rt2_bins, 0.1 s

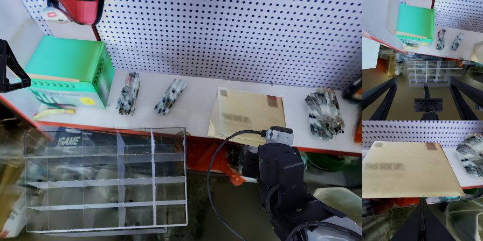R 261 -232 48, 79 -21 -57, -24 -97 3, 0. L 279 275 312, 45 0 -89, 1 -100 1, 98. Camera 56 -3 550, 51 -4 -86, -5 -100 2

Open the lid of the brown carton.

0 131 128 129 128 128 128 255 128 128 128 128 128 128 0
